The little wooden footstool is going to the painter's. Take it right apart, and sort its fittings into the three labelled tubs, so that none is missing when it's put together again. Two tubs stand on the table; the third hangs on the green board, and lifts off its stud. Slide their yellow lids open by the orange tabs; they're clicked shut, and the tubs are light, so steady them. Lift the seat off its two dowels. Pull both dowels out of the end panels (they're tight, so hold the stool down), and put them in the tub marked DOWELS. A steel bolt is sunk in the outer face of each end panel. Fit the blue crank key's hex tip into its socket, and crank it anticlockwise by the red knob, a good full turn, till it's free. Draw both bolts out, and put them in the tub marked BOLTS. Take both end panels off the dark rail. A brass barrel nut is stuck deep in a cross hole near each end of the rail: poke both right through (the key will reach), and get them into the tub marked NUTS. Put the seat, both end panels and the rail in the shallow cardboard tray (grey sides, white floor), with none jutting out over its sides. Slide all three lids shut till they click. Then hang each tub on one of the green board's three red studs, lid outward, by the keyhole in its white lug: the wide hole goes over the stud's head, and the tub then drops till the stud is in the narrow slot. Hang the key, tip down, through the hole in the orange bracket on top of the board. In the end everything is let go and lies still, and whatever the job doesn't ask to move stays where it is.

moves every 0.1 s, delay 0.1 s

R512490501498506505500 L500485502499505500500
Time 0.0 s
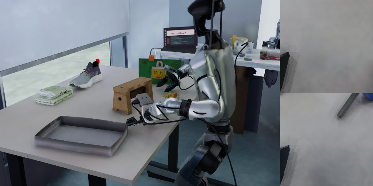C519 R528635641423552464459502591088e599603626 L495636545453558567584505555087e560603495

R525481502497511509500 L499471505498511500500
R524465500496517510483 L499460508498516499489
R514453500497519509483 L499459508499517498489
R502450498497520504474 L499461508500517497477
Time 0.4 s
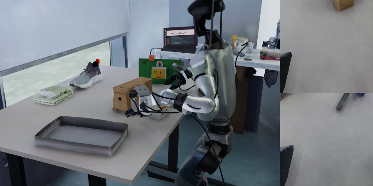C519 R536629641415546474473503596076e608603623 L494626547463560571591507542080e554600493

R496453499498520500482 L498463508501517497482
R488462498499519495482 L497467508502517496476
R485470499500519491490 L496469508502517496484
R487483498500514490494 L497476507501513497492
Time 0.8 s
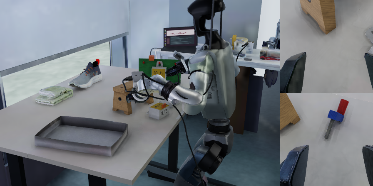C519 R533613642411545496497503600049e610601622 L493613551481560578598505520050e543593491

R494497497500510490500 L498484505501509498500
R497504499500507492500 L499490503501505498500
R496503498500505494500 L497490503501504499500
R496503498500504494500 L497490503500504499500
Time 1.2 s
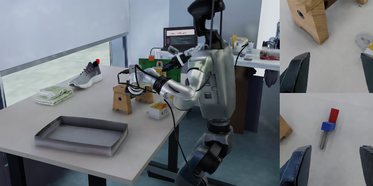C519 R529608641415552508510501600045e601602626 L493608554492560580600502508046e536589492

R495502497499504494500 L497490503500504500500
R496503498499504494500e487496506 L497491502501504500500
R499504498499502496500e497495505 L497493501
R500505497499500497500 L497495500
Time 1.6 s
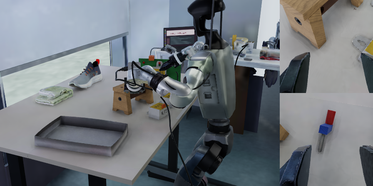C519 R527608641418556513515499599045e594602628 L493606555497560580600501503046e534588493

R499503497 L498496500
R500503499 L497496500
R500502498 L497496500
R500502498 L497495500
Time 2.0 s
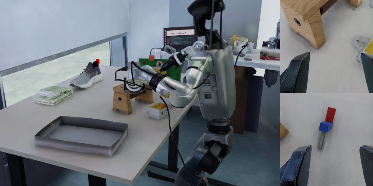C519 R527608641419557513515499599045e595602628 L493606555498560580600501502046e533588493

L498496500
L498497500
L499498499
hold
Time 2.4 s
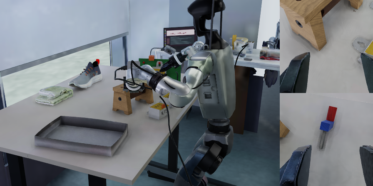C519 R527608641419557512515500599045e595602628 L493605555497559580600502502046e533587493

hold
hold
hold
R503503496500494500500 L511504510501503499500
R505505491499489501500 L522507520503506499500
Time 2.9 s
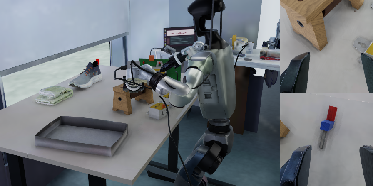C519 R527609640419558511514501599045e596601628 L493605555497559581600502502046e533588493

R505505491500487502500 L528508525504507499500
R504502491501487503500 L530509526504508499494
R505503491502486503500 L532509527504508499494
R505503491502487502500 L531509526504508498500
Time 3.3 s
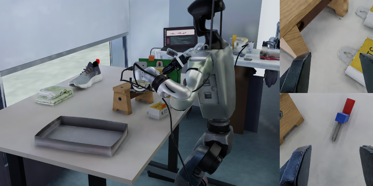C519 R530612636418557497498503600045e604598629 L502607563504556583600501494042e534591494

R505503491501486502507 L531508527504508499493
R506504491501485502507 L531508528504508499493
R507505492502487502505 L531508527504508499500
R507504492502487502508 L532509526504508499492
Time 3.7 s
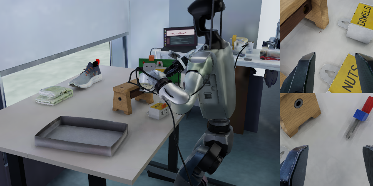C519 R532614632419556482480504598051e609595628 L512609573513551585599500485034e534596496

R507505491502486502507 L532510527504508499493
R507505492502486502500 L530509526503508499500
R507506491502486502507 L531509526503508500500
R508506490502485501507 L533510527504508500500
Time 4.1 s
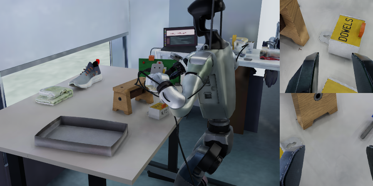C519 R534615628421554470466503594058e611594627 L521611581520547586597499477028e533600500

R508506491501486501500 L532509526504508499500
R509507491501486501507 L533509526504508500500
R509508490501486501507 L534508526504509500500
R509508490502486500500 L533508525504509500500
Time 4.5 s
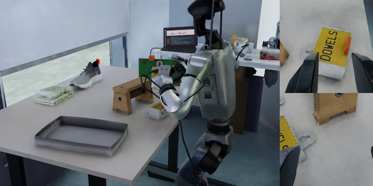C519 R536617625426552456450503587067e612594627 L531614590528543586595500470028e533605506

R506505494502491500500 L522505517503506500500
R507505492502488501505 L512503508501503500500
R510507489501484501505 L506500503e496498500
R508506492501488501500 L505498502e496497500
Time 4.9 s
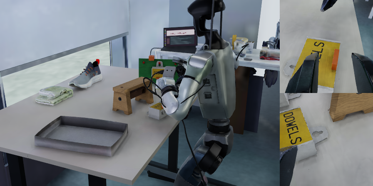C519 R539620621434551444436502577074e611594628 L538616596533541585593500464028e533608511

R508507492501488501500 L506498502
R508506491501487501500 L507497502
R508507491501487501500 L504498501
R506505494501492500500 L502498501
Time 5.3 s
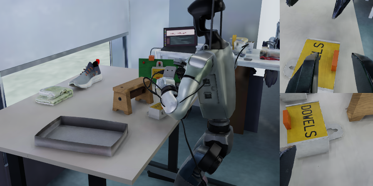C519 R541622618443551435425501566075e610595628 L539616596534540585593501463028e532608511

R505504495500493500500 L501499501
R505503495501493501500
R506504495501492501500
R506505494501492501500e498494505
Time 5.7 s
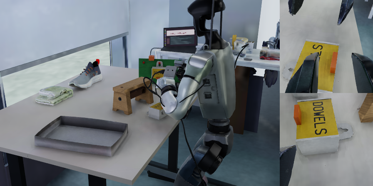C519 R543623615449550430419500559075e608595628 L540616596534540585593501462028e532608511

R506504494501491500500e497493506
R504502495499494500500
R502500497499497501500
hold
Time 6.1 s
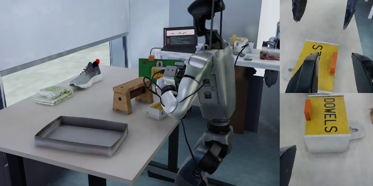C519 R544625614455551426414500552075e607594629 L540616596534540585593501462028e532608511

hold
hold
hold
R499507494 L504511509
R498514489499499500500 L508523518500499500500
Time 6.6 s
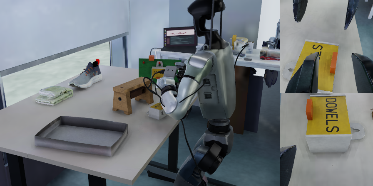C519 R545625613456550426414500551075e607595629 L540616597535539585593500462028e532608511

R498513491 L506520515
R498516491 L502517507
R497519488502498500500 L500515501
R494521484e494508497 L500511501
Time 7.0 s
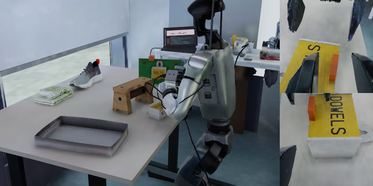C519 R544629609457549424413501550075e606597628 L542623601534540585593500463028e533610514

R492520484e493507497 L501505501
R496514489
R499508495
R500503499501500500460
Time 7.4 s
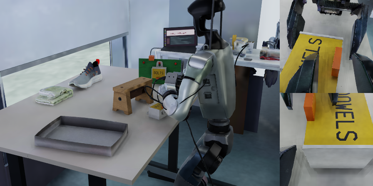C519 R542635605457549424413500549075e604600627 L541625601533540585593500463028e534610514

R500501499501500500460
R500501499501499500460
R500501499501499500460
R501501499501499500460
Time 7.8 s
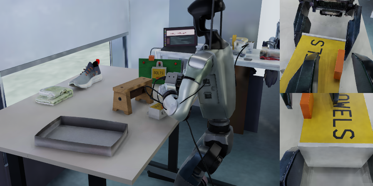C519 R542635605457549424413500549056e604600627 L541625601533540586593501464028e534610514

R500501500500500500460
L494500504
L487499508
L481500511
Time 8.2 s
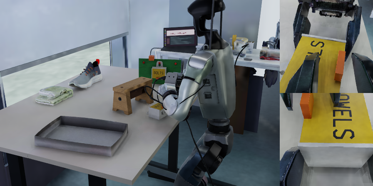C519 R542635605457549424413500549056e604600627 L541625602534540585593501463028e534611515

L478500511
L480500510
L482499509
L485499507
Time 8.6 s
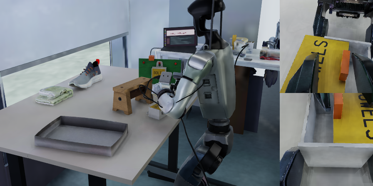C519 R542635605457549424413500549056e604600627 L535625605534540585593502463028e530610519

L490499505
L491498504
L491497505
L490497505
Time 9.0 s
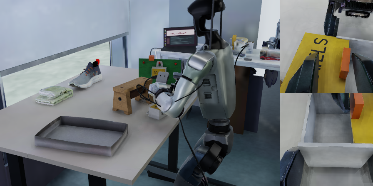C519 R542635605457549424413500549056e604600627 L532626607534541585593501463028e529610521

L490497505
L490497505
L491497505
L492497504
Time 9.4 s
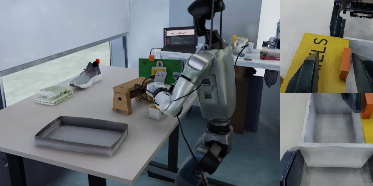C519 R541635605457549424413500549056e604600627 L530626608535541584592500461028e528610522

L492497503
L493496502502498501500
L493496502502498501500
L493496502501497501500
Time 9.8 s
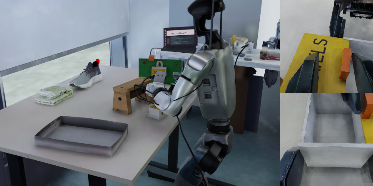C519 R541635605457549424413500549056e604600627 L530626608536540584592500461028e528610523

L493496502501497501500
L494496502
L494497502
R502500499 L495497501
